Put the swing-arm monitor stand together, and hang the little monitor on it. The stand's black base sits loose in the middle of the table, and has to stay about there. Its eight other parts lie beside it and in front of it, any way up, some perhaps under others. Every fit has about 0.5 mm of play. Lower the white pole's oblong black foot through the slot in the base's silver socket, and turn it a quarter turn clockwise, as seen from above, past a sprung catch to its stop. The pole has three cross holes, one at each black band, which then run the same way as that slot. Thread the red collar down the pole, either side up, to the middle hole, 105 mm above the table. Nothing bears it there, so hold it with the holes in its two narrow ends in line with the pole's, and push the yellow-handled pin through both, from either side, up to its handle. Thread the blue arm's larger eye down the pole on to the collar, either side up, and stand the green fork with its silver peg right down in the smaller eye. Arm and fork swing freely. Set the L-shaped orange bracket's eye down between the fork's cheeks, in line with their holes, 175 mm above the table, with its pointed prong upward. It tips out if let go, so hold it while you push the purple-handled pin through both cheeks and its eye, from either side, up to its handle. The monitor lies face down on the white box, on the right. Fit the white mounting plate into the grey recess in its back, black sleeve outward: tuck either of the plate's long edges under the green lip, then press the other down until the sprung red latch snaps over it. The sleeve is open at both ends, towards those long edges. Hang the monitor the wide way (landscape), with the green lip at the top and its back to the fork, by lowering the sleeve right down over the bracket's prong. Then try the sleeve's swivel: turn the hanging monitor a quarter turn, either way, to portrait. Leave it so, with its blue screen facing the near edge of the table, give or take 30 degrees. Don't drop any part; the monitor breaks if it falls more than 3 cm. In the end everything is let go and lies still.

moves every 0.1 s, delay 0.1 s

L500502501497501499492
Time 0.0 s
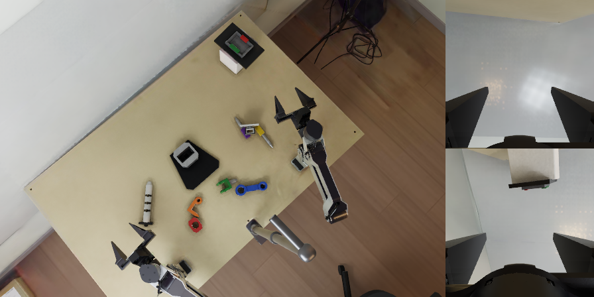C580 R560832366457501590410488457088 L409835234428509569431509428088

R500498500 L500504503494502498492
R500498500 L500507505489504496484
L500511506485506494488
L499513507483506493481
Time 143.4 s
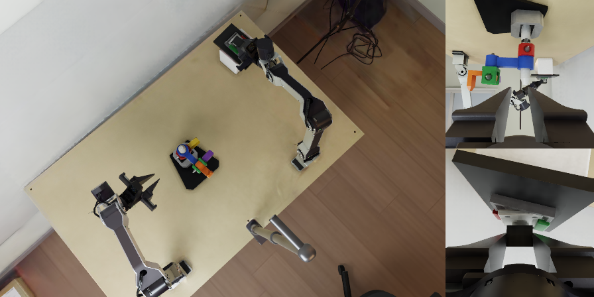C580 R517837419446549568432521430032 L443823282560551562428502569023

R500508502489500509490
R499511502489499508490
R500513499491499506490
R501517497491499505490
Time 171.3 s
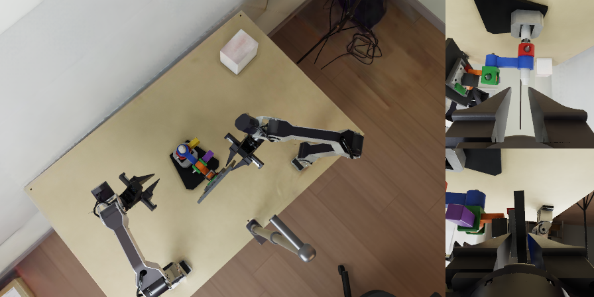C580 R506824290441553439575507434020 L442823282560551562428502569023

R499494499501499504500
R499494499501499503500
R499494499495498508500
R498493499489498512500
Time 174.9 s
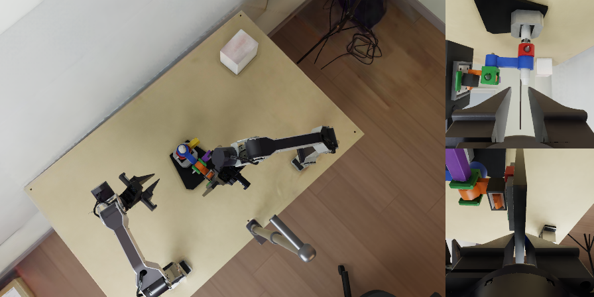C580 R495812276456582464575511435011 L442823282560551562428502569023

R494505496509502491490
R494505496507502493490
R494506496506502493490
R495506496507502492490
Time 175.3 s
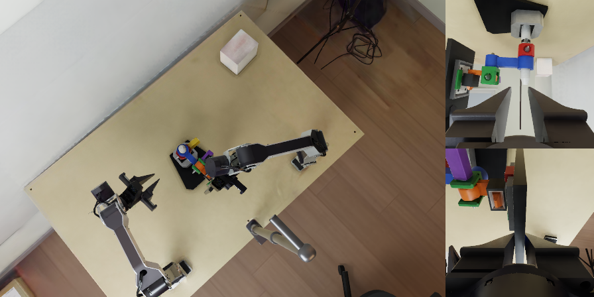C580 R494813275463589473575511435011 L442823282560551562428502569023

R496505498505501494490
R497505499502500497490
R499504501
R499503501
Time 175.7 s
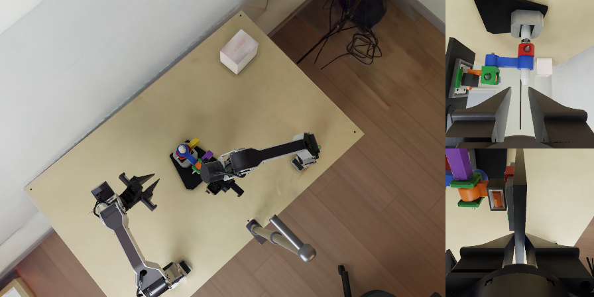C580 R493813274467592477575511435011 L442823282560551562428502569023

R499503501
R499503501
R499503501
R499502501
R499502501
R500502501
R500502501
R500501501500500500540
R500499500500500500540
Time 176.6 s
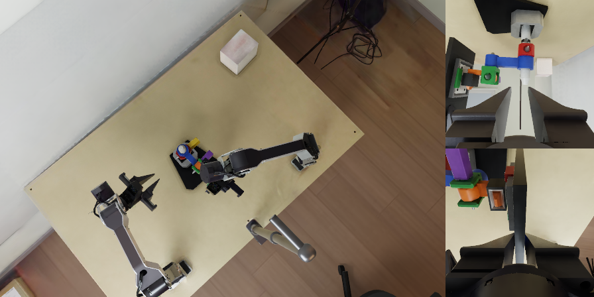C580 R493813274468592477575510435011 L442823282560551562428502569023

R506496506500500500538
R513491511499499501519
R521488520499499502506
R527486524
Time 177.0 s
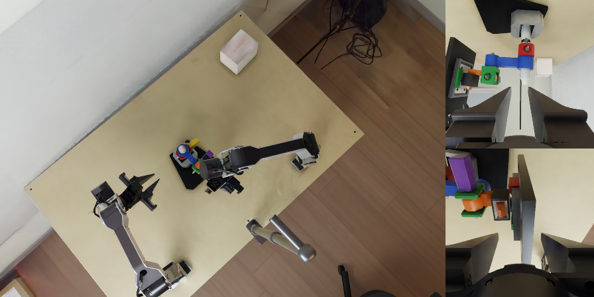C580 R493815277470593479575510434056 L442823282560551562428502569023

R524486518498499503500
R524490519498499503500
R526495521
R526497522
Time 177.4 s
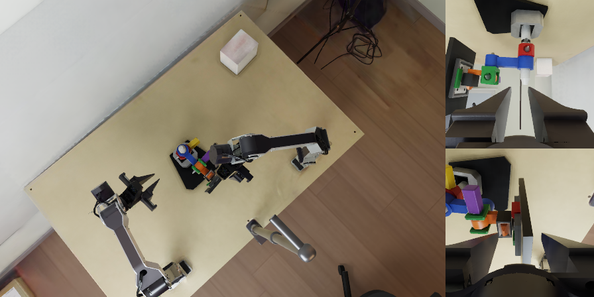C580 R501813286470593479575509435057 L442823282560551562428502569023

R518494511499500503500
R515494508499500503500
R514495508499499503500
R514496510
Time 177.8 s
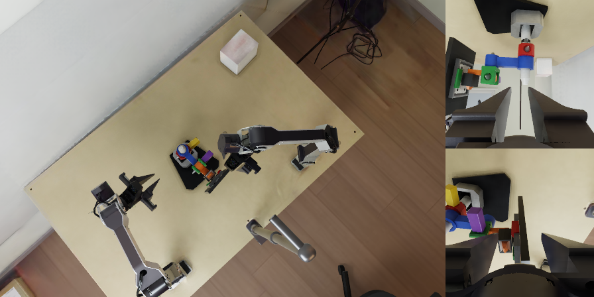C580 R508815294470593479575509434057 L442823282560551562428502569023

R512495507499499503500
R510495505
R508495503499499502500
R508495502
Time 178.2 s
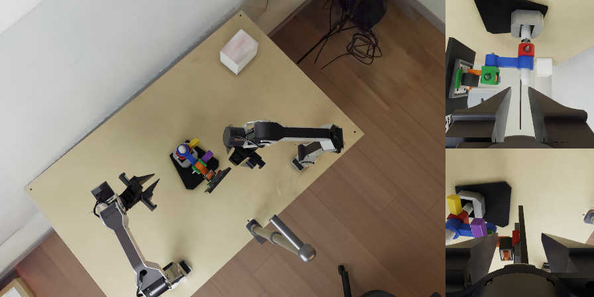C580 R512815298470593479575510434057 L442823282560551562428502569023

R508495502
R508495502499499503500
R508495502499499503500
R505494500499499503500
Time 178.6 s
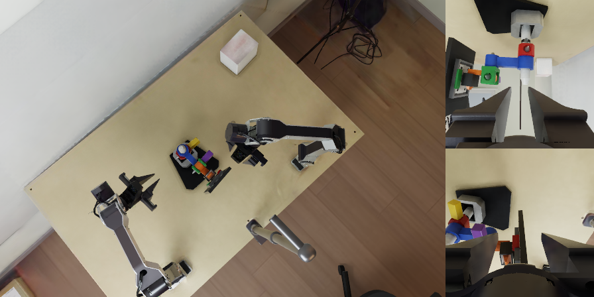C580 R514816300470593479574509434057 L442823282560551562428502569023

R503494498499499503500
R502494496499498502500
R502494496499498502500
R502494497
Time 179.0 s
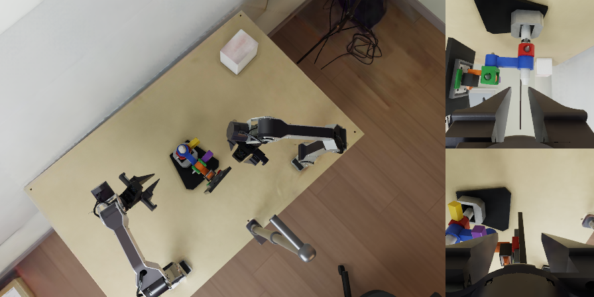C580 R514816301470593479575509434057 L442823282560551562428502569023

R501494497499499503500
R501495498
R501496498
R500498499
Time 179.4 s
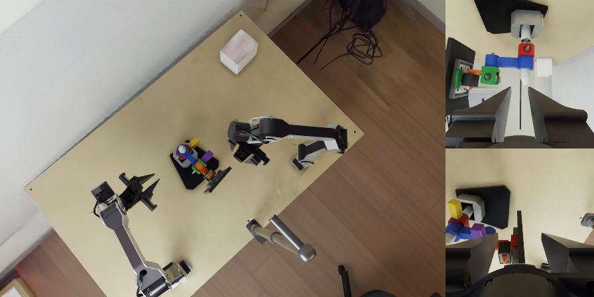C580 R515815300469593478575510434057 L442823282560551562428502569023

hold
hold
hold
hold
